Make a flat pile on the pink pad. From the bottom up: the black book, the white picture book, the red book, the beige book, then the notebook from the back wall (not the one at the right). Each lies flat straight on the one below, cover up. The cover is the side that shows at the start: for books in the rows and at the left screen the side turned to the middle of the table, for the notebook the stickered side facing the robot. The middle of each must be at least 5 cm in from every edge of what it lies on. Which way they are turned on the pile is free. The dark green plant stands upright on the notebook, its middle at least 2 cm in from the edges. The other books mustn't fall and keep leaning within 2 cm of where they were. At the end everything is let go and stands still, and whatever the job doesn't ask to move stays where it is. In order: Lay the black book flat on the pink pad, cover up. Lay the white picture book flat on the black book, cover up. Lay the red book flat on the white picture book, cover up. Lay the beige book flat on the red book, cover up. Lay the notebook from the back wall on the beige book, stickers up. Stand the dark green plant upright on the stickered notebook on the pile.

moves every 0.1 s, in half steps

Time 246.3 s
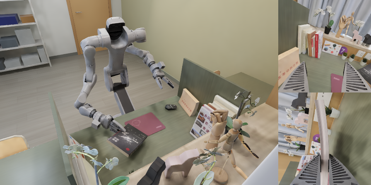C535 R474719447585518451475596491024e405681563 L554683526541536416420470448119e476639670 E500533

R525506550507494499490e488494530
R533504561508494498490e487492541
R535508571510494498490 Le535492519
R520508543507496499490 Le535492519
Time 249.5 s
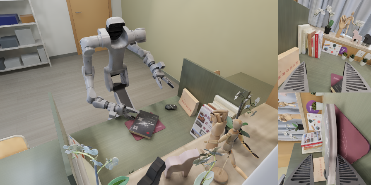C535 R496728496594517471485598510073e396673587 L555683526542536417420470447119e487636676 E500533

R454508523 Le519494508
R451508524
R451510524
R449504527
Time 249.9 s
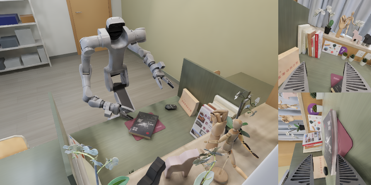C535 R487727499594517470486598510073e391671589 L554683526542536417420470447119e489636676 E500533

R446496528
R455478524
R464464521
R465456506495496509500 L517500484498500499493e528524495
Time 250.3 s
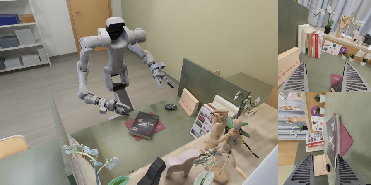C535 R478719501594517470485599509073e385668593 L555683526542536417421470447117e490637676 E500533

R463456494492496511500 L535500469497500496493e542548482
R468462492492496511500 L534498462497502494500
R474478481491494513500 L540496456496502495489
R474484468486494517500 L548496449496502495488
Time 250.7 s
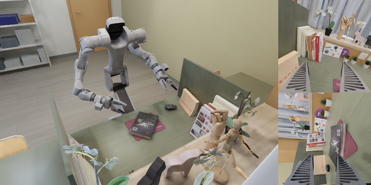C535 R472711496593521471478598501073e380666592 L563684519542534416420471448102e497646671 E500533

R475482457482494517500e456502467 L554494443495502493495
R486490475490496510500e460496476 L534494462496502495500
R480498469489496512500 L536494463496500495489
R476496460486496517500 L545496454496502495488
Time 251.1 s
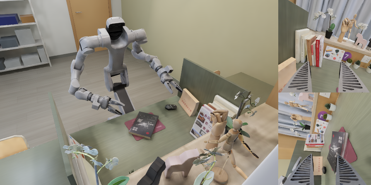C535 R468707489593525472471595491073e374667587 L571683511543530415418473449090e504656664 E500533

R475486450482496517500 L554496445497502494494
R486492472489496512500 L535494460496502495500
R484494471489496512500e468496471 L535492460496502495489
R480490462485496515500e461494463 L544494451496502495488
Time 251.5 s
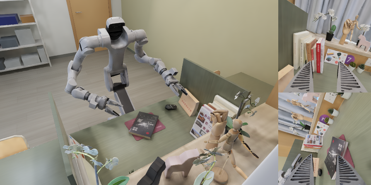C535 R465703482591529472465592481073e370667580 L580684503543527414417474450078e511663657 E500533

R473486449482496517500 L554494443495502493494
R481494467489498512500 L535494460496502495500
R481494467489496512500 L533492459496502495494
R477490458485496515500 L542492452497502494494
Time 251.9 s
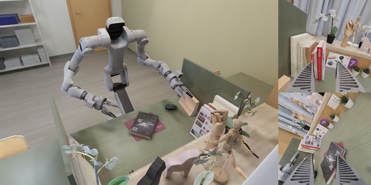C535 R461699474590533471459586471073e365667574 L589684495544524413416475451070e519667649 E500533

R477488454484496517500 L549492447495502493500
R483496468489498512500e471488469 L535490460496502495500
R485496476492498511500e473486474 L530492466496502495500
R485498478493498510500 L524494468
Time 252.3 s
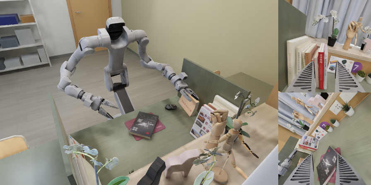C535 R458696467588537470454581464073e360665567 L597684488544521412415477452068e525670642 E500533

R485502478493498510500 L522494471
R487504482494498508500 L518494475497500496500
R488506484496500507500 L511498479
R489506487497500505500 L509496482
